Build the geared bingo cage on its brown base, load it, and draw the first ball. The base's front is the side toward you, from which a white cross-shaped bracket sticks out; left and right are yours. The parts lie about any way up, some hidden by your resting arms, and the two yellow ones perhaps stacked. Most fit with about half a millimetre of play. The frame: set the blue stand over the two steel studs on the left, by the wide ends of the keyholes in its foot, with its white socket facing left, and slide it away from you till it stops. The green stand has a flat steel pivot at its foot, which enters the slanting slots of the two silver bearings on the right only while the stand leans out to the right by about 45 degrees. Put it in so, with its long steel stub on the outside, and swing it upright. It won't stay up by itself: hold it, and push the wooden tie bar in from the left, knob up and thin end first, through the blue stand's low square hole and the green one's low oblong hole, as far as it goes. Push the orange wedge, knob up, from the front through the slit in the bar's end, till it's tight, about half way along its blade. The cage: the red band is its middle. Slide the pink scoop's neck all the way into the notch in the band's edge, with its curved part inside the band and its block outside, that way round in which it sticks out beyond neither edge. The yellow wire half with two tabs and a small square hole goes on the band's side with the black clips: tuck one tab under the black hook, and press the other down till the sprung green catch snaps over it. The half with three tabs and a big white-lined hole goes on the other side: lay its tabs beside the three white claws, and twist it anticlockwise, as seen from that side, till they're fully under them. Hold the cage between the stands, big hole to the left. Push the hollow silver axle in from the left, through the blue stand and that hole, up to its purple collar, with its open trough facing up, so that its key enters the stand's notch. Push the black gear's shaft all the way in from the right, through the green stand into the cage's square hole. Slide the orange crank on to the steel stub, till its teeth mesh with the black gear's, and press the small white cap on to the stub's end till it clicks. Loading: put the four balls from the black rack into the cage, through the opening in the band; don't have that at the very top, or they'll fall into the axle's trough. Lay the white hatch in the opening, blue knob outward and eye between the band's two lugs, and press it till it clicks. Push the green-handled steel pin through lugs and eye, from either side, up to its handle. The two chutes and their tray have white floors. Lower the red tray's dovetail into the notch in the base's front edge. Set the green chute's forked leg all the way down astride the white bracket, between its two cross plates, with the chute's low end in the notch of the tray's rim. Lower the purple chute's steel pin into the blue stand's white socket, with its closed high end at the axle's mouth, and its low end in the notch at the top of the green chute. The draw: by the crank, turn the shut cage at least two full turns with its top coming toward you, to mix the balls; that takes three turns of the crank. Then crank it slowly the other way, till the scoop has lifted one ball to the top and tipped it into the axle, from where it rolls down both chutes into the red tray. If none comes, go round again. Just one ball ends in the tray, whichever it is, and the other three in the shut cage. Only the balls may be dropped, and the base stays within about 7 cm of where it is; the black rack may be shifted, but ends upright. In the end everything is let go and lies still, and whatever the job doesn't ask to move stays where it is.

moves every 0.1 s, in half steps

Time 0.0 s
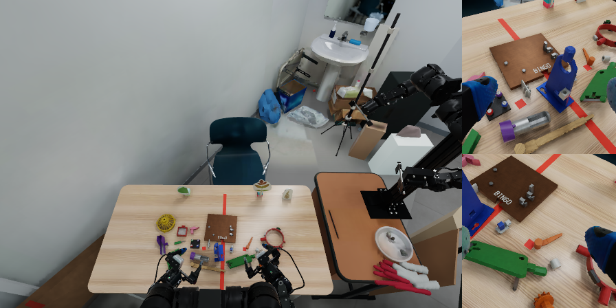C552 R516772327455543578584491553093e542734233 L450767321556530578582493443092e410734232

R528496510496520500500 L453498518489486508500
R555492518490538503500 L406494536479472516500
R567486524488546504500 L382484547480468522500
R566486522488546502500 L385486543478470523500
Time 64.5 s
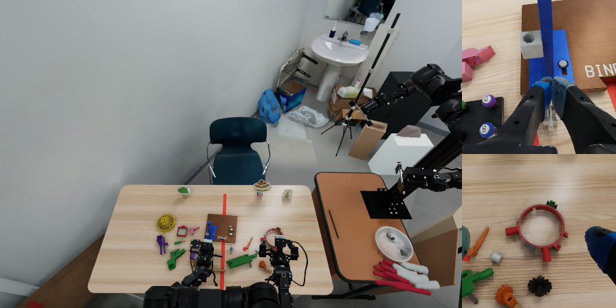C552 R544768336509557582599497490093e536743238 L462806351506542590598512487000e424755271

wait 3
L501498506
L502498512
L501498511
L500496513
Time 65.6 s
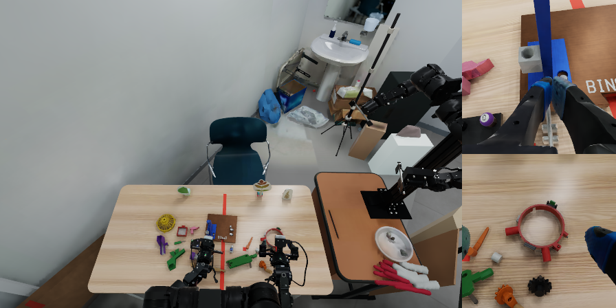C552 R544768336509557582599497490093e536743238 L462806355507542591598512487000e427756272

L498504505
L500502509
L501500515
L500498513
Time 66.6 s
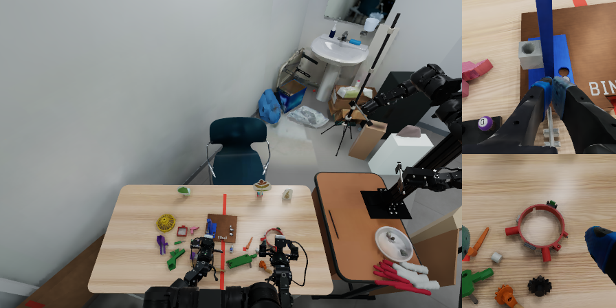C552 R543769335508558581599501490086e535743238 L462806356507542590599512487000e426756273

R462542475481514551460 L493492452
R456550471477516560460 L467468447497510499540
R459550474477518560468 L441446457496518497540
R459550474476518558481 L426426471500522496540e398454452
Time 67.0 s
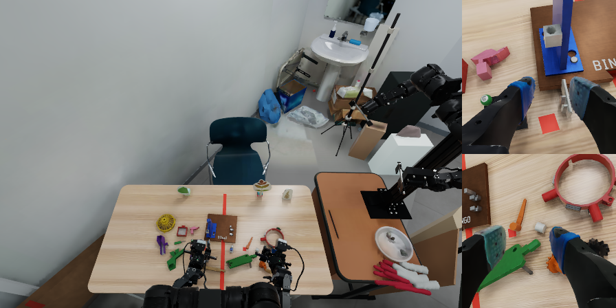C552 R534779330489570571589538476032e530745238 L454799347514544589597510479036e414751265

R458550472476518558494 L433422476501524493540e408444458
R458550472477518560500 L431426476500522496531
R458550472475518560500 L429426477498522496516
R458550472474518559500 L431426476498524496500
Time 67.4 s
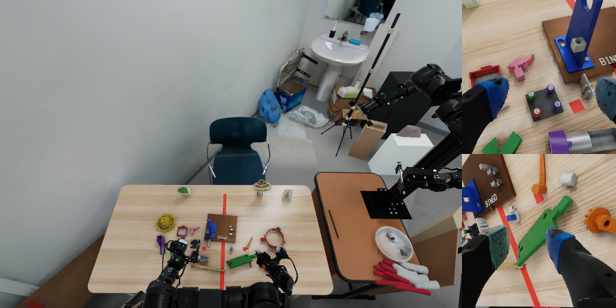C552 R524790323466572561563566458028e525748239 L440785342530544585593505465074e396737259

R458550472476518558500 L431426476501526497500
R457552471475518560500 L432428475500524496500
R457552471475518560500 L432430475498524496500
R462556488482514543500 L462460484498516501500
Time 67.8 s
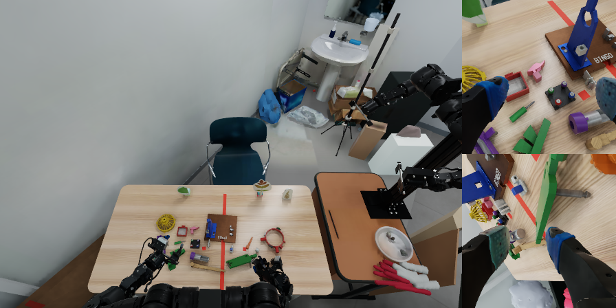C552 R516801318445563555527576440028e521750242 L425770339544541580587502451074e384714261

R466560504489508526500 L491494491497508504500
R475538509496504514500 L503510489
R489516506e481510515 L502506495
R497504504e482506509 L503504496
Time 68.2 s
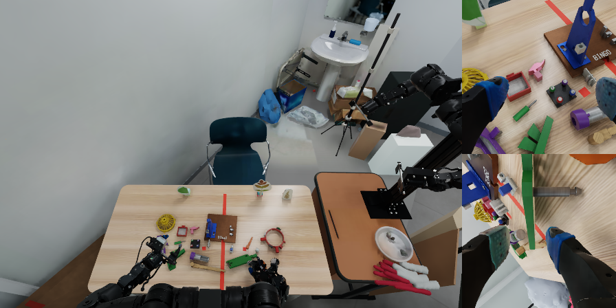C552 R511807318441560554518576437028e519752246 L425770338545542579586502449074e383710263

R500500504 L503502496
hold
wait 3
R491510509
R485518515
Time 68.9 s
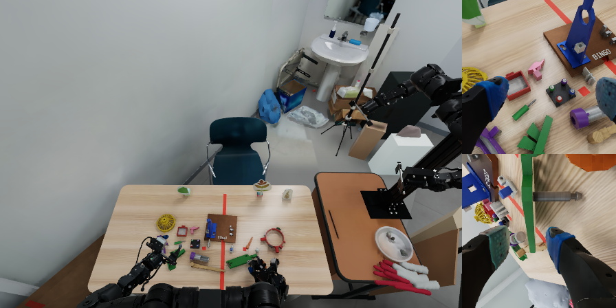C552 R511808319441560555518576437028e517753247 L425770338545542578586502449074e383710263

R484518517503502501500
R489510510
R492508506
R491508509
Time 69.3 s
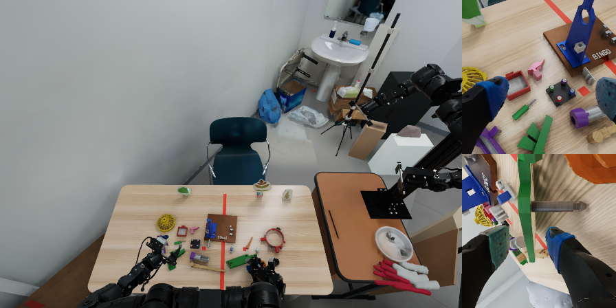C552 R509810321442559556517576438028e516754249 L425770338545542578586502449074e383710263

R490510512
R489510510
R491510509
R489508510502500499500
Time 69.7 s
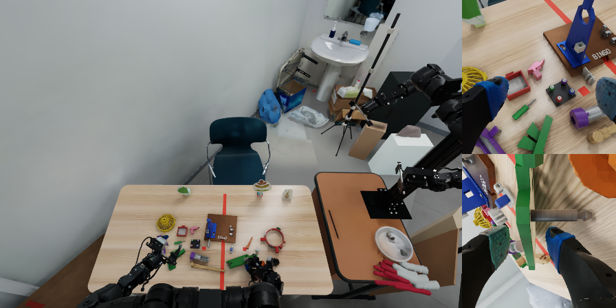C552 R507812323442559556517577438028e516754251 L425770338545542578586502449074e383710263

R495506507502500499472
R496502502500500500472
R500500500500502500486
R500500500500500500493
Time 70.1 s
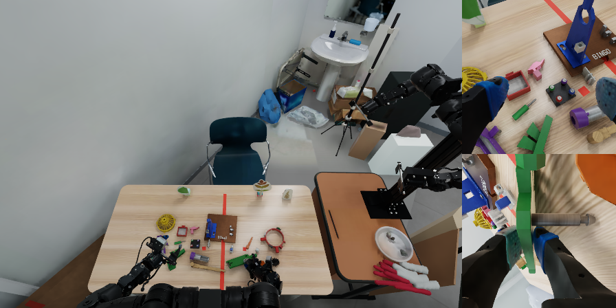C552 R507813324441558556517577439008e516754251 L425770338545542578586502449074e383710263

R500502500500500500493
R500500500500500500493
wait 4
R500478500
R500456500
R504438525518504483493
R507432548536510470493
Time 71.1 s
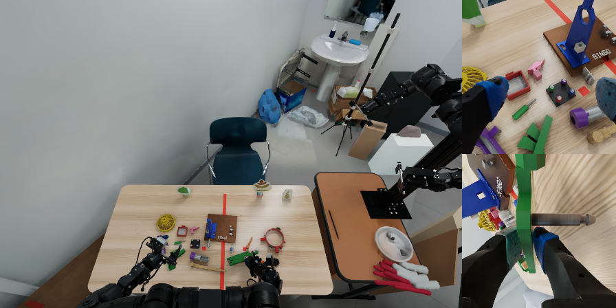C552 R508805327448559562523579443008e514753248 L425770338545542578586502449074e383710263

R506438562547512460493
R507452564549512456493e501494484
R507466564549510456493e515498494
R507478560548508454493
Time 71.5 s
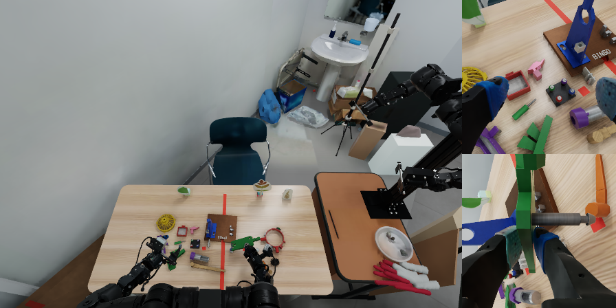C552 R511795341472546585546584470008e512753247 L425770338545542578586502449074e383710263

R508490562547512457493
R504492568548512459493
R491504557538508469493e521516548
R482516543529506478493e527514551
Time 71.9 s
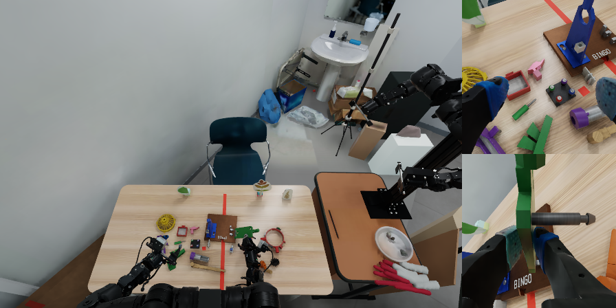C552 R511794353490523597566574490008e512755254 L425770338545542578586502449074e383710263

R484518522515500485493
R494508510504500495493
R501496506
R501494506e526500507
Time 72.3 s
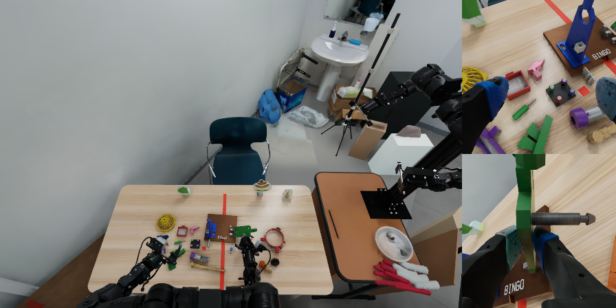C552 R510796354491520598569572492008e514756257 L425770338545542578586502449074e383710263

R500496504e527500504
R500496504
R502496504
hold
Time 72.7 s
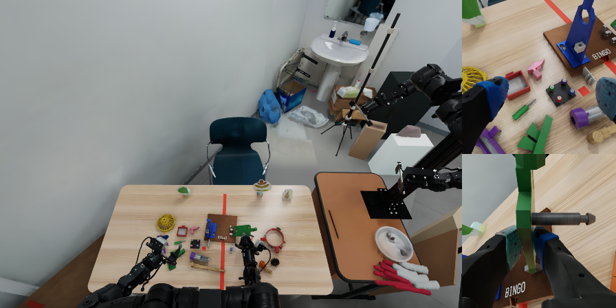C552 R510796355491519598569572493008e516756258 L425770338545542578586502449074e383710263

hold
hold
hold
hold
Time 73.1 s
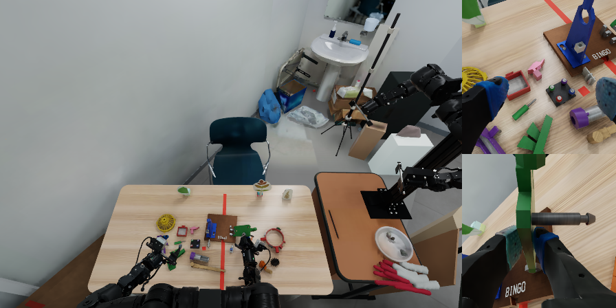C552 R509796355491519598570572493008e517756258 L425770338545542578586502449074e383710263

hold
hold
R498502501502500499493
R492504502
R491504500
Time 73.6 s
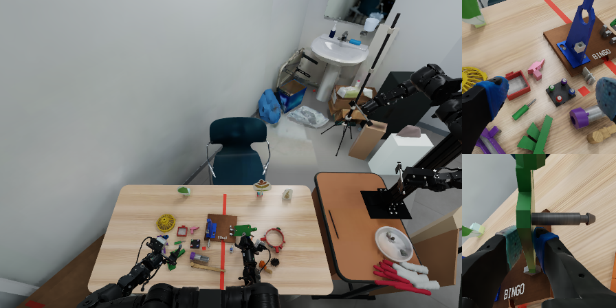C552 R510796355491519598570571493008e517756259 L425770338545542578586502449074e383710263

R491504500503500501493e514500506
R493502499e518500509
R495504498
hold
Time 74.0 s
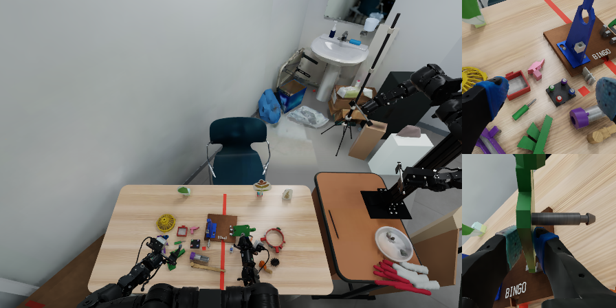C552 R508796355491517598570572494008e519756260 L425770338545542578586502449074e383710263

hold
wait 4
R503502501
R504502500
R504502500499500498493
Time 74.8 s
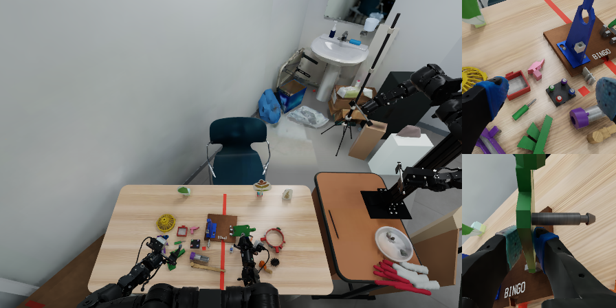C552 R508797355491517598570571494008e519756260 L425770338545542578586502449074e383710263

R504502500
hold
Re513498502
Re513498502
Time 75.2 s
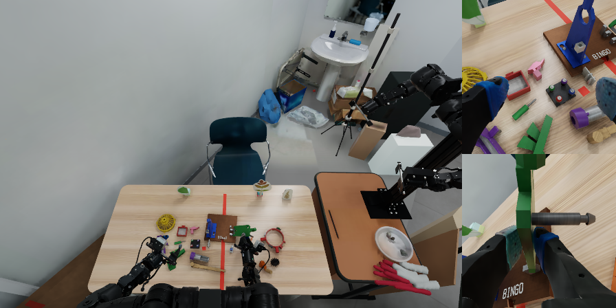C552 R509797355492518598570571493008e520756260 L425770338545542578586502449074e383710263

hold
hold
hold
R496500497
R494500497501502502493
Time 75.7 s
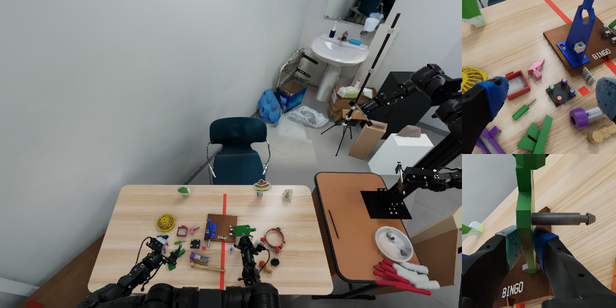C552 R509797355492518598570571493008e521756260 L425770338545542578586502449074e383710263

R495500496
R495502496
R495502496e512498501
R498502496e512498501
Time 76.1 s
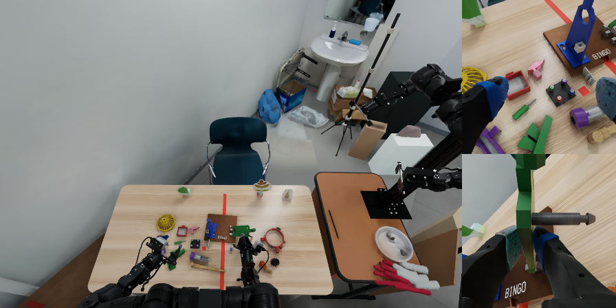C552 R508797354492517598569572493008e521756260 L425770338545542578586502449074e383710263

hold
hold
hold
R498502501
R495506503500498500493
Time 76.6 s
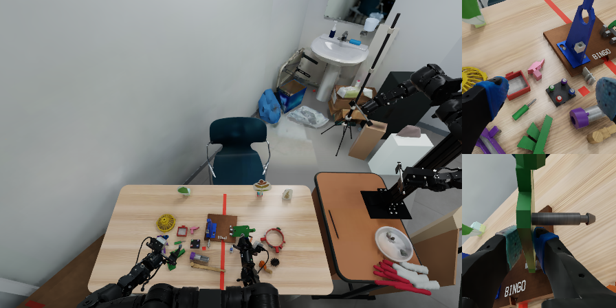C552 R508797355492517598570571493008e521756260 L425770338545542578586502449074e383710263

R495506503
R492506502
R492504502
R491504500
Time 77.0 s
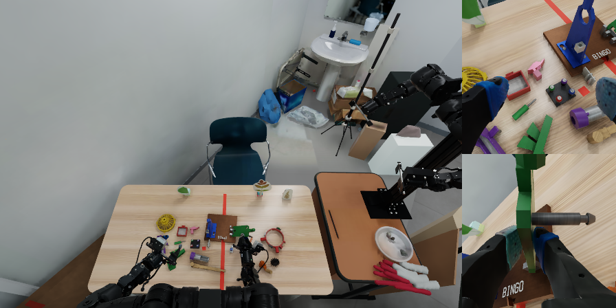C552 R508798355492517598570572493008e521756262 L425770338545542578586502449074e383710263

R491506500e509500509
R488506499e511500512
R487508500
R489508501
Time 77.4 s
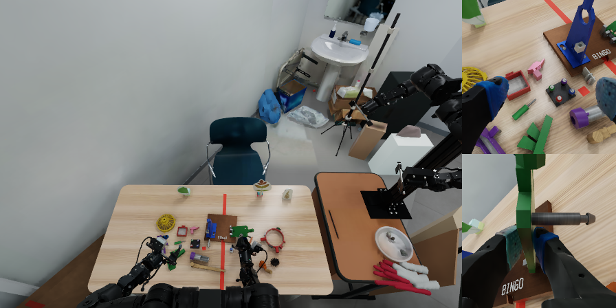C552 R506800355491517598570571493008e522756263 L425770338545542578586502449074e383710263

R489506501
R493504499
R496502500
R496502500
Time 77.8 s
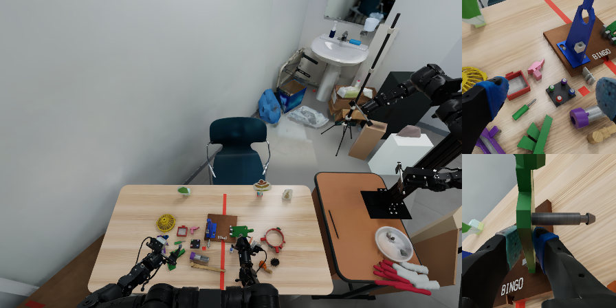C552 R506800355492517598569572493008e522756264 L425770338545542578586502449074e383710263

R496500500
R500500500
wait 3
R490498498496500484493
R481492499495498469493
R478490501494500463493
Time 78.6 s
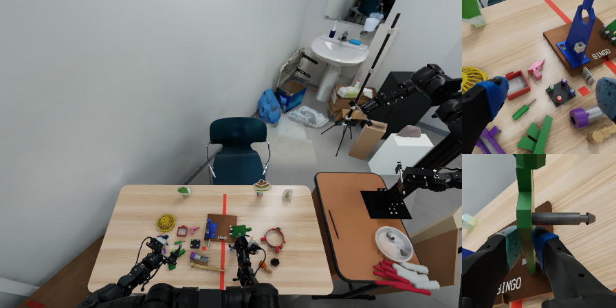C552 R504798356494519598579561493008e521756263 L425770338545542578586502449074e383710263

R477490499495500464493
R478490501495500464493
R478490501495500464493
R478492501496500466493
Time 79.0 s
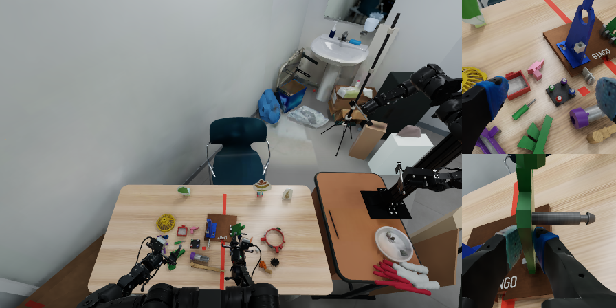C552 R499795356500523597592538492008e520756263 L425770338545542578586502449074e383710263

R476494501496500466493e501500515
R486498499496500480493e507500514
R486500499497498481493
R486502499495500478493
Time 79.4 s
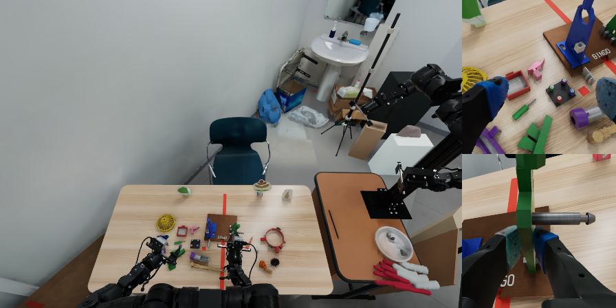C552 R496794356504524597597521491008e520756266 L425770338545542578586502449074e383710263

R486502499495502478493
R486502499496500480493
R486502499498500479493
R487502500497500481493
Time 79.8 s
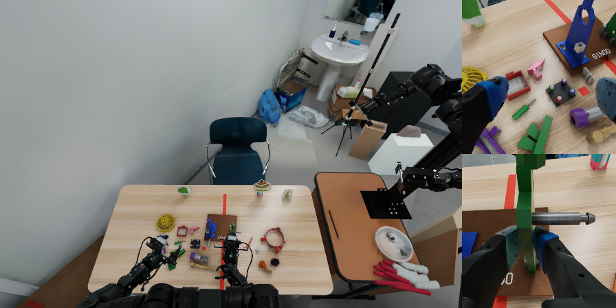C552 R493794357508525597599506490008e518757268 L425770338545542578586502449074e383710263

R491504500498500488493
R496504500499500494493
R499504498
R498504496498500496493e485500490
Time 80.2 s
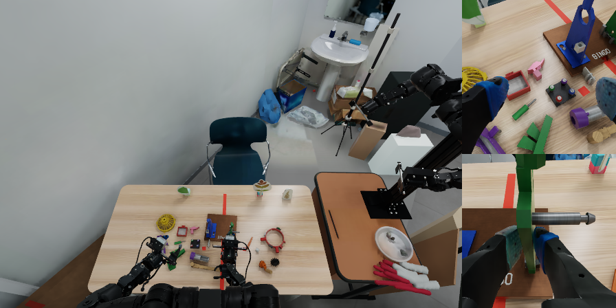C552 R492793357509525596600501491008e517757269 L425770338545542578586502449074e383710263

R499504498e487500489
R501502497
hold
hold
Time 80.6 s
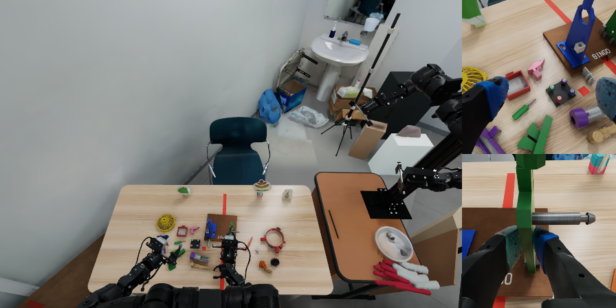C552 R492793357509525596600500490008e516757268 L425770338545542578586502449074e383711263

L516536474483514516460
L528570447468528530460
L539580436463532533469
L541576440465532532488
